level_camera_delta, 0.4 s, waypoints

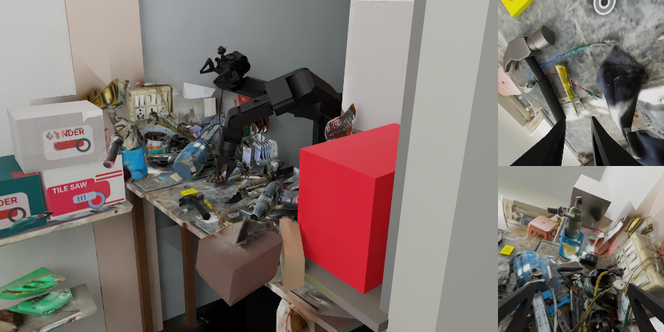R -178 348 2110, -77 36 -53, -63 -30 71, 99. L -97 630 1598, -21 97 -12, 96 23 17, 26. Camera 740, 0 34 94, 100 0 0

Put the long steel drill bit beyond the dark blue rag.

R500500500500500500499 L567504617492562484501
